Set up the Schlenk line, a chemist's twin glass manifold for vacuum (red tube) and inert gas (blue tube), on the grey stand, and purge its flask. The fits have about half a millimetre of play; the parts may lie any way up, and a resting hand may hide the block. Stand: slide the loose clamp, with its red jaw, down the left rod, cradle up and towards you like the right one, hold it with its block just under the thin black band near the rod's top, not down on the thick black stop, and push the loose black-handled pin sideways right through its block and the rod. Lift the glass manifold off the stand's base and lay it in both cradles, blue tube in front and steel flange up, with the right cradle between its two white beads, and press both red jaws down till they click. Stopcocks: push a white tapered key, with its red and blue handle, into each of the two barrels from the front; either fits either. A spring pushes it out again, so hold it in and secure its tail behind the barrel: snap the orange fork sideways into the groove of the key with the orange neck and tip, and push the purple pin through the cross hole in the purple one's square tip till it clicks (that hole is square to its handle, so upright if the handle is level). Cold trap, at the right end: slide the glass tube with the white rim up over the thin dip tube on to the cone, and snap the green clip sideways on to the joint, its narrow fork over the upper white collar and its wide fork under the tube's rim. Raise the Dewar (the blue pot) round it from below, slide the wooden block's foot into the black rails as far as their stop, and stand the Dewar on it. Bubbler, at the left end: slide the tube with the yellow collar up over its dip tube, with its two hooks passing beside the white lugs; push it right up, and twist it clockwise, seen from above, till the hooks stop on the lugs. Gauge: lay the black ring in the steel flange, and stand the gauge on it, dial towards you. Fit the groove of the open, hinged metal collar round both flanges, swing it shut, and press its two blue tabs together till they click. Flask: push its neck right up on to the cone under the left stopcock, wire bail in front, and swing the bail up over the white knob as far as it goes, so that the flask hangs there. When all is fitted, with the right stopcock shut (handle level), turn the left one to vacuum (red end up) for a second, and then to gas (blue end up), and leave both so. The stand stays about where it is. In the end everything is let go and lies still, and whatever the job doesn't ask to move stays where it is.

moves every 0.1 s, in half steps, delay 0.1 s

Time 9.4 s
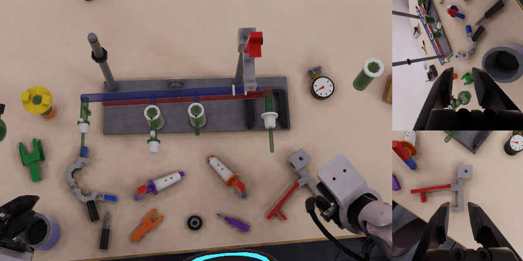C573 R552720288469584543579498562030e585686236 L439705280552568552459573446031e430681221

L538516473498548552500
R504500500e512472495 L538520473500548552500
Re514468495 L538524473500546550500
L538528475498544548500
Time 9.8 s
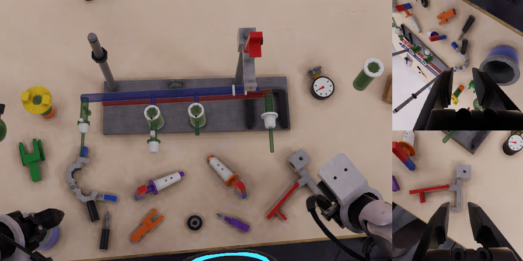C573 R553720288470585543579497561030e586684235 L447709275540585534420551468031e430680222

R496500502 L536530477498542546500
L536536475498544548500
L538540475500544550500e495488512
Re508478499 L532538478501538542500e495486512
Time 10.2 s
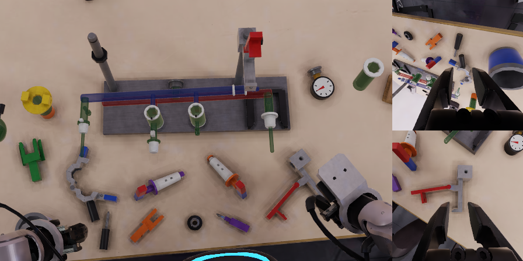C573 R552720289468584544579498561030e587682235 L454713271525593526404528490031e430680223

Re508478499 L525532484501528532500
L517524489500518520500
L511518491499512516500
L504512494499506508500
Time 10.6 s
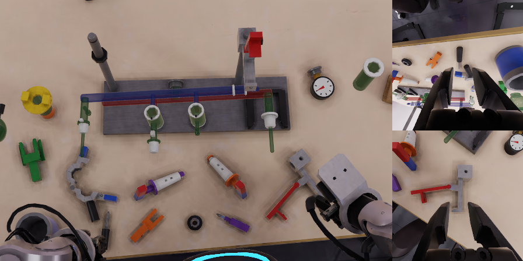C573 R552720288468584543579498561030e588680235 L459718268510597523401508511031e429678225

L500506498
L498504502
hold
Le498492500
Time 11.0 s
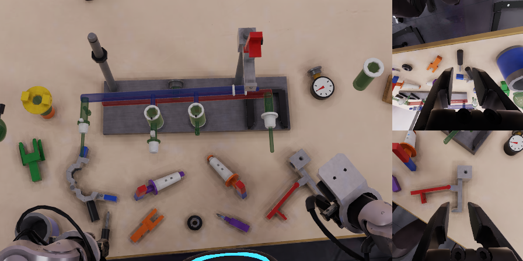C573 R552720289468584544579498561030e588680235 L459719267509597523401506513031e429678226

Le498492500
hold
hold
hold
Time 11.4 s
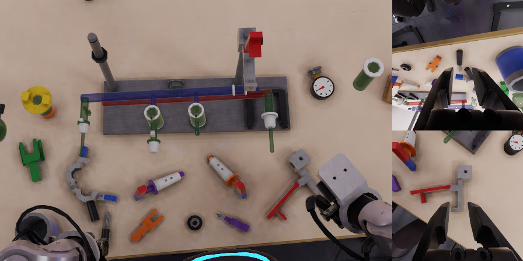C573 R552720288469584544579498561030e588680235 L459719268509597523401507511031e429678226

hold
hold
R500516506500502502495 L506516504
R499530510500502502495 L511528507500498500500
